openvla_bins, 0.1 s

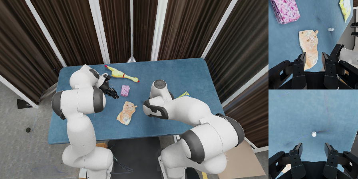R 144 124 1207, 0 47 88, 27 85 -45, 50. L -141 56 1260, 67 62 42, 59 -9 -80, 36. Camera 1262, 0 -48 -88

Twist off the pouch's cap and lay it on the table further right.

128 128 128 128 128 128 151 128 128 128 128 128 128 108
